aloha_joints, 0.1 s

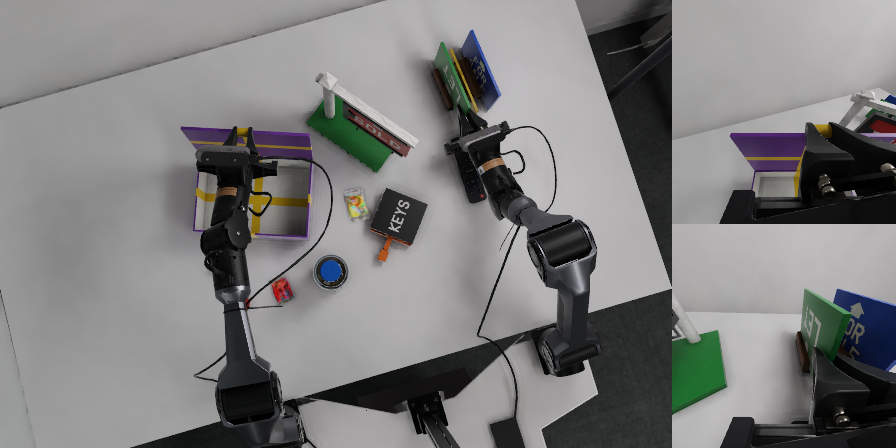R joints 4 125 -53 -1 -58 3, 526 -250 65, 97 9 -20, 10 -100 0, 6. L joints -7 104 -91 -36 21 39, 546 197 272, 85 -29 -44, -33 -95 0, 20. Camera 223 105 1470, 10 -2 -99, -27 -96 -1
[-0.114, 1.810, -1.583, -0.632, 0.364, 0.687, 0.20, 0.076, 2.180, -0.924, -0.019, -1.005, 0.044, 0.06]

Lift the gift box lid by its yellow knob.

[-0.132, 1.908, -1.674, -0.698, 0.302, 0.742, 0.14, 0.076, 2.180, -0.925, -0.019, -1.005, 0.044, 0.00]
